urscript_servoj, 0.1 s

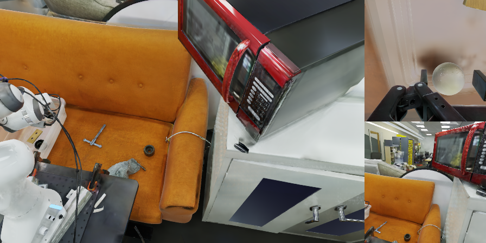R joints 41 94 -4 -67 5 173 35, 528 398 76, 20 10 -98, -3 100 10, 62. Camera -107 -520 1339, 51 10 -85, 19 -98 0
servoj([0.7189, 1.6367, -0.0718, -1.1623, 0.0792, 3.0133, 0.6117])
rq_move(74)

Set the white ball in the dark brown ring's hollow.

servoj([0.7189, 1.6367, -0.0718, -1.1622, 0.0758, 3.0133, 0.6128])
rq_move(81)
